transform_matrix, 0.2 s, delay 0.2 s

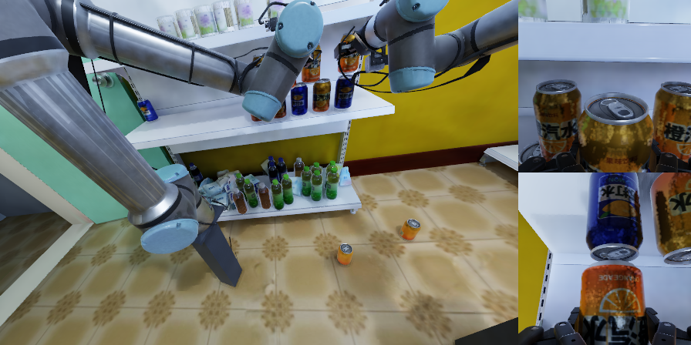R 527 13 896, 87 35 -35, -37 93 0, 67. L 380 202 901, 90 31 -31, 33 -94 0, 67. Camera -261 41 997, 70 37 -61, 34 -92 -17
right matrix: -0.325 -0.368 0.871 0.527 -0.126 0.930 0.346 0.013 -0.937 0.002 -0.349 0.896; gripper: 0.067
left matrix: 0.293 0.330 0.897 0.380 0.103 -0.944 0.314 0.202 0.950 0.001 -0.311 0.901; gripper: 0.067

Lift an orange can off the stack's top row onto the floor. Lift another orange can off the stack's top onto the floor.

right matrix: -0.322 -0.389 0.863 0.535 -0.134 0.921 0.365 -0.007 -0.937 0.002 -0.349 0.896; gripper: 0.026
left matrix: 0.289 0.363 0.886 0.365 0.114 -0.932 0.344 0.233 0.951 0.002 -0.310 0.893; gripper: 0.026
